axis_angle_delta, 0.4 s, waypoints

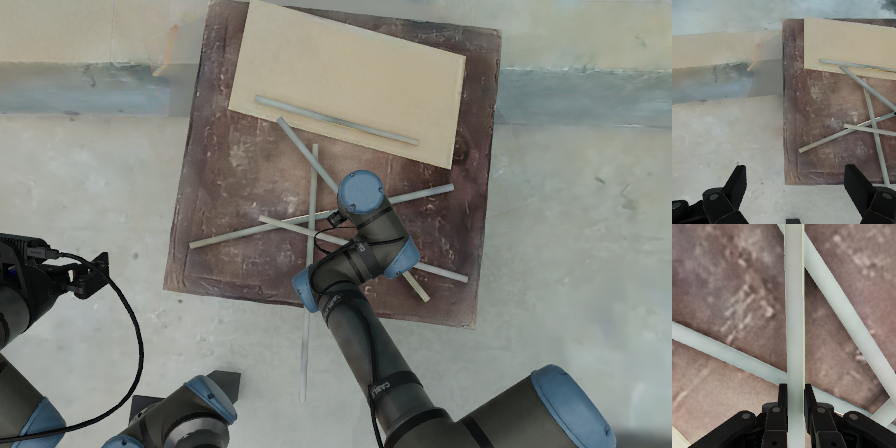R 548 -59 47, 3 3 -100, -71 71 0, 16. L 376 357 422, 47 -3 -88, -2 -100 3, 88. Camera 366 -53 1231, 12 2 -99, 11 -99 -1

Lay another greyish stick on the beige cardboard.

right position: 0.3 0.0 2.5; rotation: 0.02 0.03 1.00 0.3; gripper: 0.0
